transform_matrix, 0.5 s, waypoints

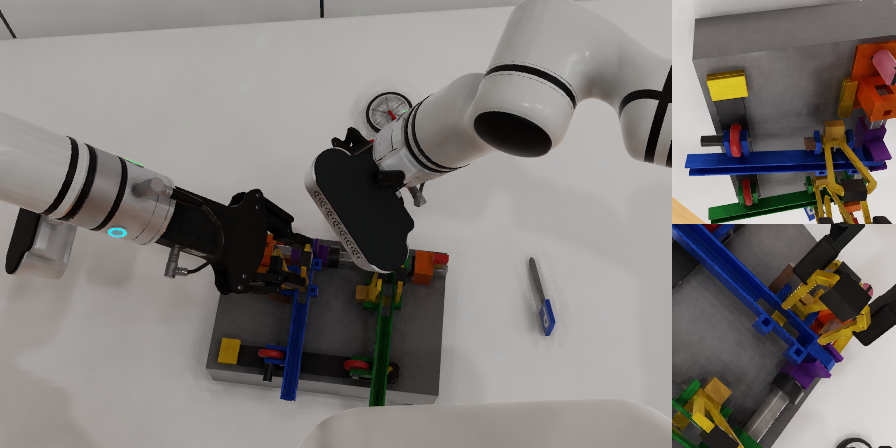R 439 -13 94, 31 30 -90, 77 48 42, 17. L 341 48 146, -7 -72 -69, 96 -25 15, 29. Camera 87 33 753, 42 -4 -91, -10 -100 0
right matrix: -0.557 0.771 0.309 0.439 0.826 0.479 0.296 -0.013 0.080 0.421 -0.904 0.094; gripper: 0.017
left matrix: 0.279 0.957 -0.074 0.341 0.652 -0.246 -0.717 0.048 -0.705 0.151 -0.693 0.146; gripper: 0.029

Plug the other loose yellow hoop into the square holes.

right matrix: -0.556 0.771 0.309 0.439 0.827 0.477 0.297 -0.012 0.081 0.421 -0.903 0.093
left matrix: 0.279 0.957 -0.075 0.342 0.652 -0.246 -0.717 0.044 -0.705 0.151 -0.693 0.132; gripper: 0.000
